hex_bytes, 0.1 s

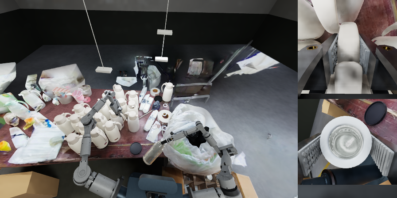R 154 947 390, -82 56 -14, 43 76 48, 59. L -272 1015 713, 25 97 -5, -25 1 -97, 23. Camera 1271, 2 73 69, 100 -3 0

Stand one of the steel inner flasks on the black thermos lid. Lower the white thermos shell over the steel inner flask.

8C67979026F478E7FEC4F800800800800800800FFF
